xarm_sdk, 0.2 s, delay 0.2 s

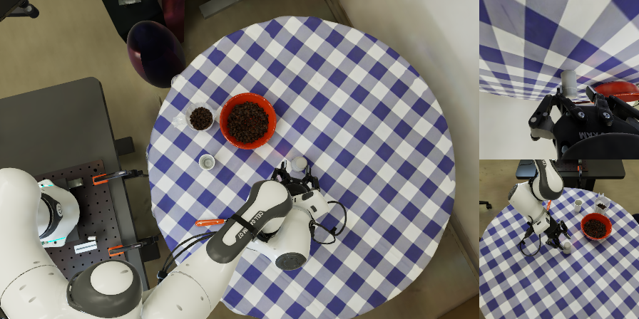R 682 -36 54, 30 60 -74, -89 46 2, 59. Camera 512 -52 1332, 1 6 -100, 97 -25 0
arm.set_servo_cartesian([681.9, -35.7, 54.1, 178.8, 42.2, -118.4])
arm.set_gripper_position(579)

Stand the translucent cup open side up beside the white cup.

arm.set_servo_cartesian([695.4, -32.8, 35.6, 180.2, 42.0, -117.8])
arm.set_gripper_position(583)
